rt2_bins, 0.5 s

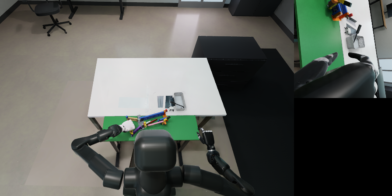R 314 -377 172, 76 39 -52, 61 -14 78, 22, tips 2 91 166, 2 134 185, -10 96 122, -27 101 119, -48 106 117. L 377 149 91, 13 6 -99, 46 -89 1, 11, tips -4 108 162, -3 141 170, 7 110 114, 24 113 115, 42 111 114. Camera -88 40 1249, 56 -3 -83, -4 -100 1

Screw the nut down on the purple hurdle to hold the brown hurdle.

0 128 128 128 128 128 128 184 128 128 128 128 128 128 128 128 128 128 128 128 128 128 128 127 128 124 129 128 128 255 128 128 128 128 128 128 128 128 128 128 128 128 128 128 128
